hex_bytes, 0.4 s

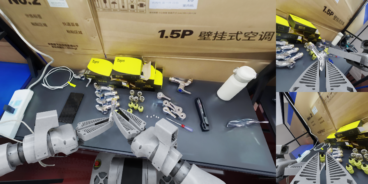R -78 433 185, -71 14 69, 65 49 57, 17. L -120 468 165, 82 35 45, 58 -50 -65, 18. Camera 562, -2 85 53, 100 2 0

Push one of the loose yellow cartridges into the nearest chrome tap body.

7D37FD81281D844819FFF7FA7FE7FE8038027F8FFF
